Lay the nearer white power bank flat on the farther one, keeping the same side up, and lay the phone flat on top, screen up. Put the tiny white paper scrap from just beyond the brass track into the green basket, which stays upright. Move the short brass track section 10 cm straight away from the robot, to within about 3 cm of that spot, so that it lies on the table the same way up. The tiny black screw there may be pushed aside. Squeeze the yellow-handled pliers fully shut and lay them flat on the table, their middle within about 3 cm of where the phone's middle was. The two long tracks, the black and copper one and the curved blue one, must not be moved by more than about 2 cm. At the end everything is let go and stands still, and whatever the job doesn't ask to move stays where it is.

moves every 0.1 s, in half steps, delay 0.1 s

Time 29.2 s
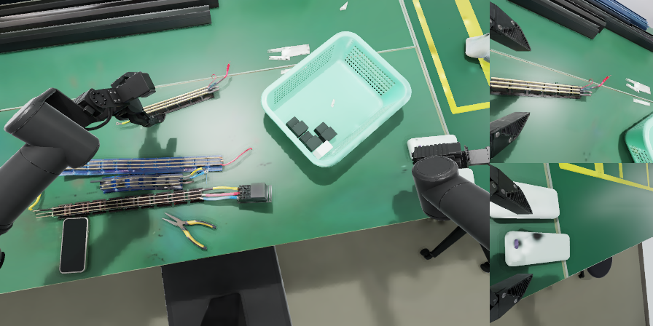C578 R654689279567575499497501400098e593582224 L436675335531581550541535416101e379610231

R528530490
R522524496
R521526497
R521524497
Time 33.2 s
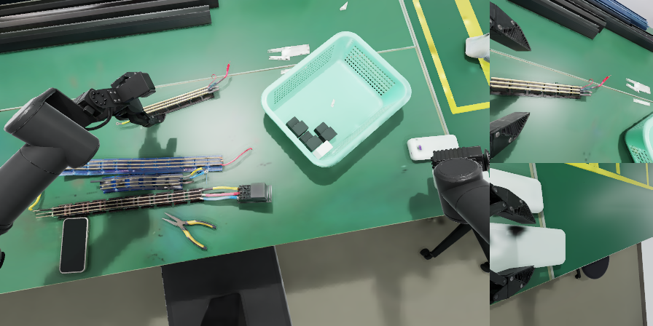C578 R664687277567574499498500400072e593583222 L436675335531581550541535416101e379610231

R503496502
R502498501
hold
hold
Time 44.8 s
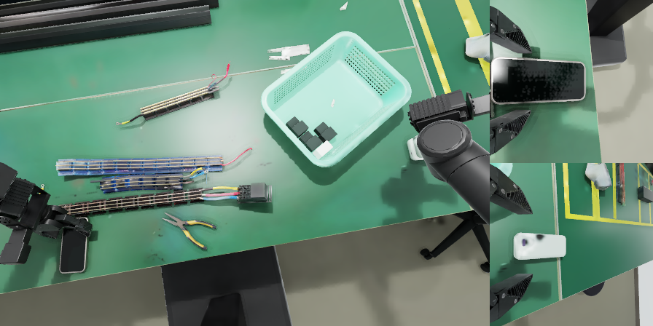C578 R637664303566574508511500401098e593578224 L369704233502592461400500495078e352585218

L498500499500500500460
L498500499500500500460
L498500499500500500460
L504478498
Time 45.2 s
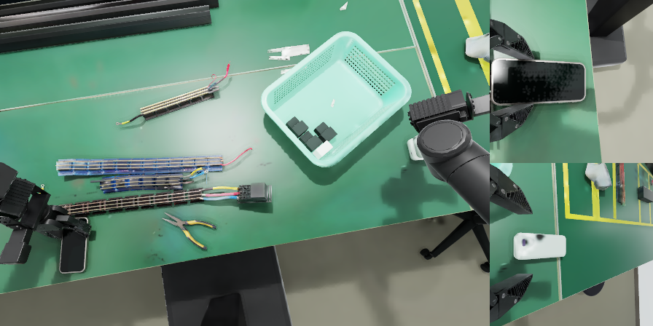C578 R637664303566574508511500401098e593578224 L369704233502592461400500495078e352584217

L511454498
L526418501
L530396501
L528408502
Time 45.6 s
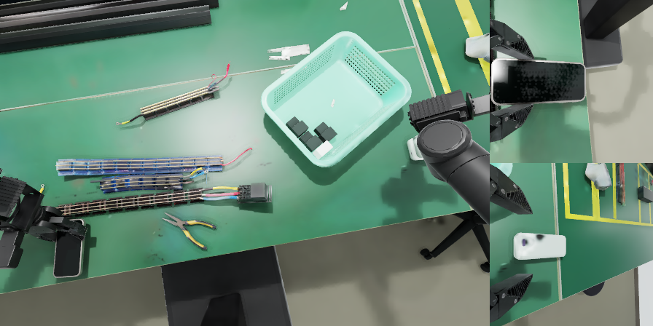C578 R637664303566574508511500401098e593578224 L373688232501592461400499495078e348578213

L521430502
L512464501
L505486503
L502496501
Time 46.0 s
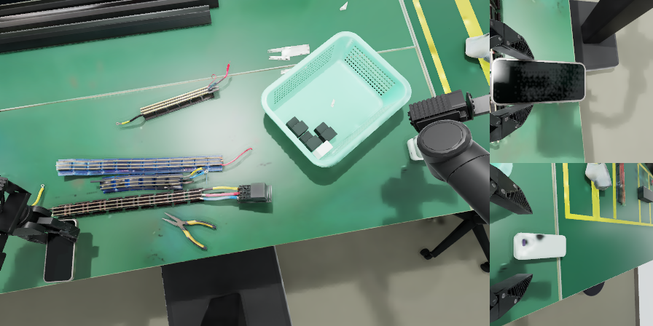C578 R637664303566574508511500401098e593578224 L375682232502592461400500495078e347573211

L503496499
L503496499
L504498501
L502498501
hold
L507498512502498501490e503500507
L523500540506492502490e511500520
L547500580512484501490e521500536
L570496613514476500490e533502551
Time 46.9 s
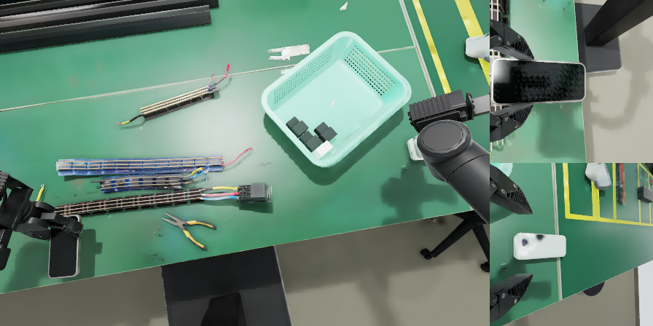C578 R637664303566574508511500401098e593578224 L380681240504594465401500489078e349573215

L590492634516470501490e542504563
L610486645514466500490e552506569
L624480645511460498490e561508573
L634476637507458497490e568510571
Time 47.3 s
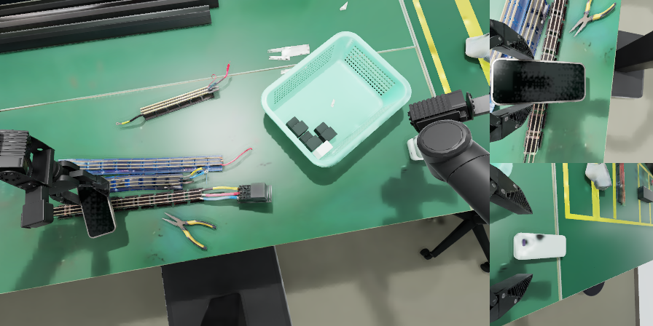C578 R637664303566574508511500401098e593578224 L402678268512596476407503464078e359574227

L638472618501458498490e573512567
L642470594496458495490e574512558
L636470571490460493490e573512550
L622474549486466493490e568514542
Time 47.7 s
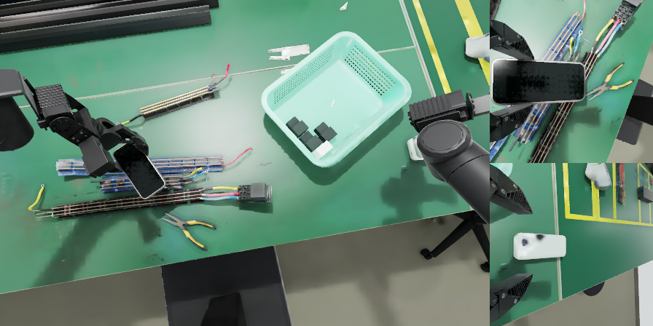C578 R637664303566574508511500401098e593578224 L430671288522595478422504437078e372575239

L605478530486472493490e560512533
L578484517488480497490e545510523
L546490507491488499490e528506512
L519496504497496498490e511504505
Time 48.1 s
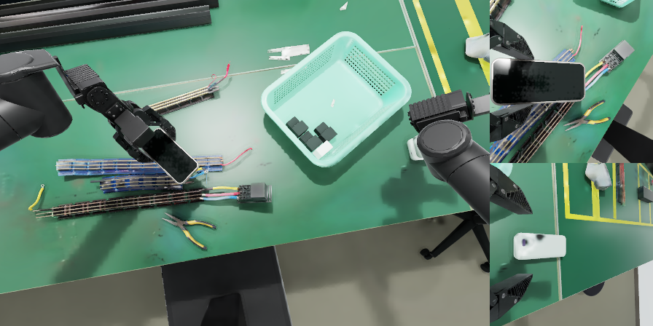C578 R637664303566574508511500401098e593578224 L447667292529592474432500426078e382577244

hold
hold
hold
hold
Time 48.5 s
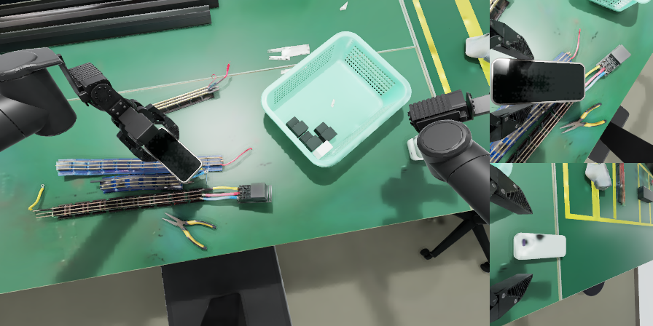C578 R637664303566574508512500401098e593578225 L447667293529592474433500426078e383577244

hold
R483504510500494500500e498502503
R436512537498478503500e495504511
R367524571494452508500e491508520
R295532595491428513500e486510527
R233532594490412515500e482514534
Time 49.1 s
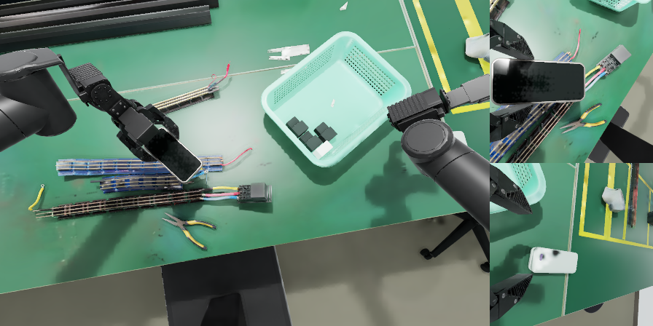C578 R614667315558578524541498409098e592579227 L447667293529592474433500426078e383577244

R183524572492398516500e479516539
R294512532495436511500e487510523
R282502504496432509500e484510523
R206490477499402509500e479514531
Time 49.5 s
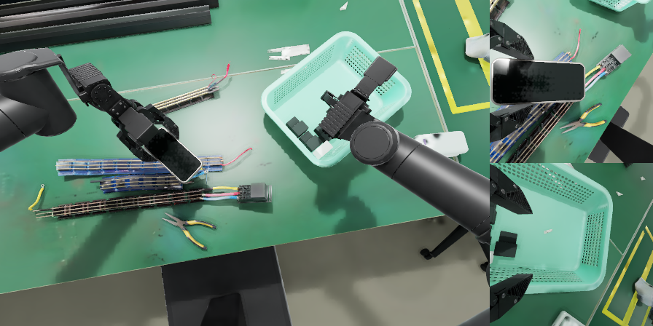C578 R566670325533583546583499444098e588581233 L447667293529592474433500426078e383577244

R266492474499426509500e482512526
R286480444500430507500e481512524
R244464403504406505500e475516529
R297472418503430507500e480514525
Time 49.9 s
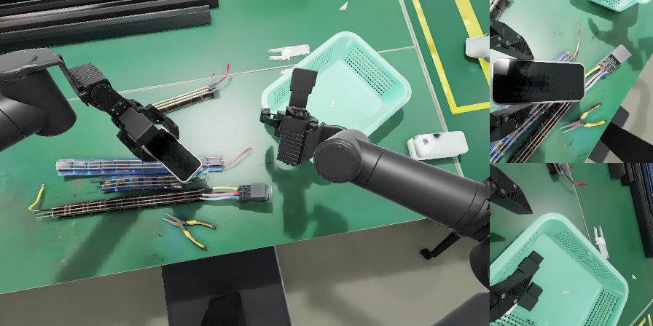C578 R507664311491583555599504510098e584584238 L447667293529592474433500426078e383577244

R338466404505436503500e481512521
R324454371511420502500e480514523
R310444339511410505500e474516528
R367454361512428503500e478514521
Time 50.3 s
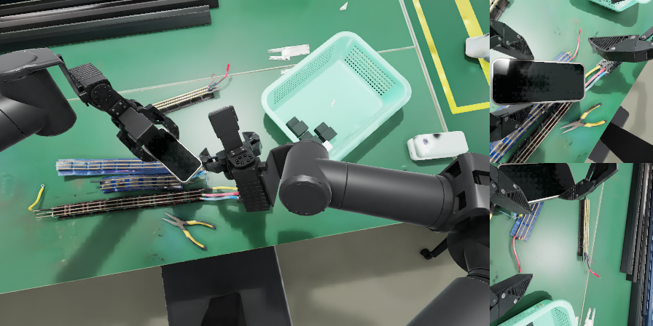C578 R478657289465579549583503555098e581586242 L447667293529592474433500426078e383577244

R412464394511448502500e482510516
R453480434507470500500e488508511
R479492474503488499500e494504505
R493498493
